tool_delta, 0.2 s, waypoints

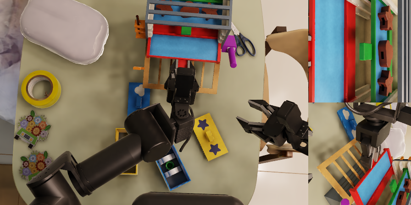R 251 965 192, -65 57 50, 60 0 80, 49. L 83 1011 339, 8 44 89, 100 1 -9, 28. Camera 1168, 0 97 22, 100 0 0

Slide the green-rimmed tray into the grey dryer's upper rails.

R500500500501500500501 L522501542500503499472
